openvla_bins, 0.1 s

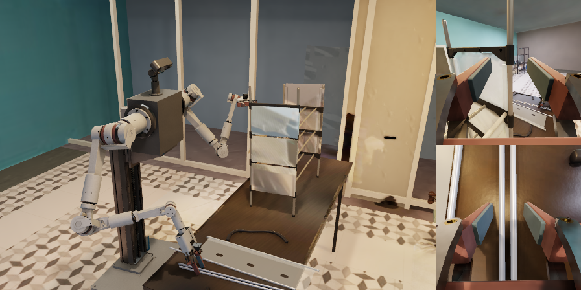R -80 549 1700, 39 91 16, -36 31 -88, 43. L 171 -220 2107, 8 20 -98, -99 8 -7, 50. Camera 1114, 0 -94 -34

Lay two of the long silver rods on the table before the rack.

127 128 127 129 129 129 141 128 128 128 128 128 128 164
